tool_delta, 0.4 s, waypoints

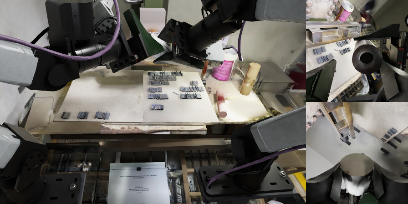R 29 235 512, -53 69 49, 3 59 -81, 51. L -5 230 490, 63 8 77, 65 -59 -47, 83. Camera 544, 3 61 79, 100 -5 0

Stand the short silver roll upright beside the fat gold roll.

R501500499499501501459 L510512510495509501499
